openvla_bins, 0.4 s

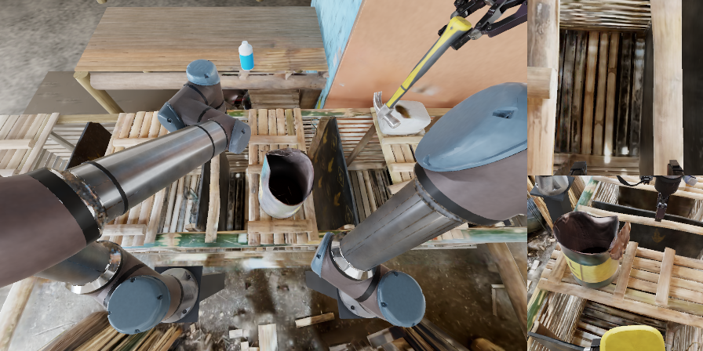R 395 -291 424, -49 48 73, -27 -88 39, 38. L -154 -128 782, 0 42 91, -100 6 -3, 61. Camera 774, 1 -41 -91

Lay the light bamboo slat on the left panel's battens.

128 128 128 128 128 128 0 106 150 145 128 128 128 180
